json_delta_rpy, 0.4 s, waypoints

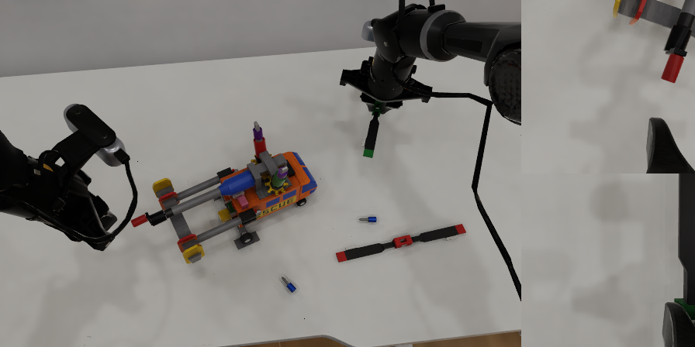R 519 -244 76, 22 -11 -97, -39 -92 2, 14. L 299 199 188, 22 -22 -95, -76 -65 -3, 25. Camera 19 24 718, 51 -6 -86, -11 -99 0

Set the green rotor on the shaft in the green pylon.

{"right": {"position": {"x": -27.0, "y": 55.0, "z": 46.9}, "rotation": {"roll": -0.7, "pitch": 2.6, "yaw": 29.5}, "grip": 0.00}, "left": {"position": {"x": 0.0, "y": 0.2, "z": 0.0}, "grip": 0.25}}
